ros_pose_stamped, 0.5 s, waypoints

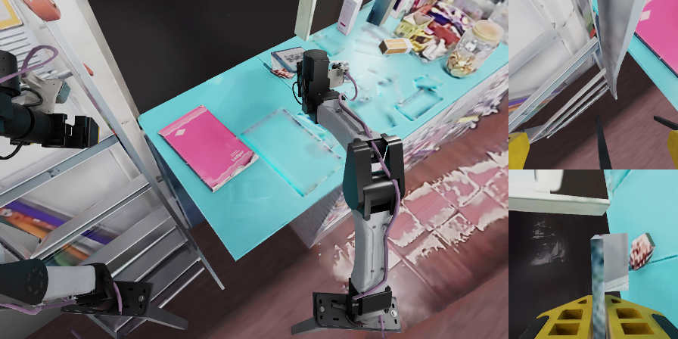R 638 -177 194, 94 -2 -35, -35 -14 -93, 6. L 274 357 300, 46 -1 -89, 2 -100 2, 94. Camera -90 -42 827, 50 1 -86, 5 -100 2
right_pose: {position: {x: 0.6380, y: -0.1772, z: 0.1940}, orientation: {x: -0.617, y: 0.542, z: -0.437, w: 0.367}}
right_gripper: {position: 0.0058}
left_pose: {position: {x: 0.2738, y: 0.3565, z: 0.2999}, orientation: {x: 0.972, y: 0.013, z: 0.236, w: 0.008}}
left_gripper: {position: 0.0944}

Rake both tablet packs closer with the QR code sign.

right_pose: {position: {x: 0.6889, y: -0.1688, z: 0.1990}, orientation: {x: -0.548, y: 0.529, z: -0.477, w: 0.439}}
right_gripper: {position: 0.0000}
